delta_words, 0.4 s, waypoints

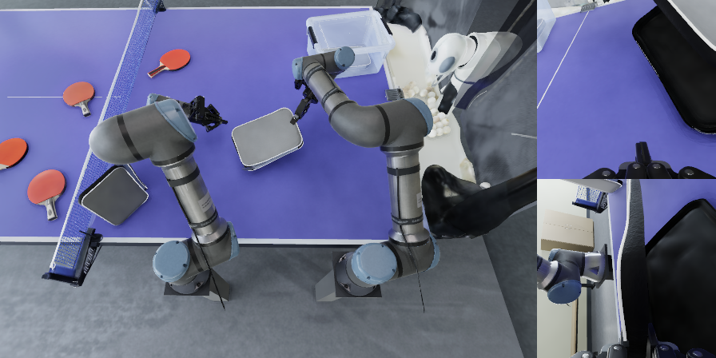R 90 920 739, -58 39 -72, 11 90 41, 17. L -210 1001 806, 82 56 14, 1 22 -97, 0. Camera 1094, -1 89 46, 100 1 0

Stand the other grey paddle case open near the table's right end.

R right 7 up 32 near 15 ccw 8 tipright 7 close 17 L left 9 up 12 tipnear 1 ccw 1 tipleft 6 close 1
